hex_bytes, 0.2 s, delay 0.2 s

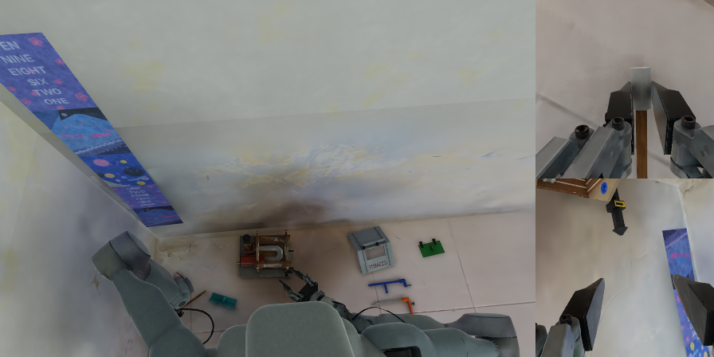R 58 1256 192, -69 37 62, -70 -14 -70, 55. L -399 1521 84, -24 96 -17, -58 0 82, 14. Camera 1572, -1 91 41, 100 1 0

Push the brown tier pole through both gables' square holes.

80080080080080080072A6E08897DF7C77F38FAFFF
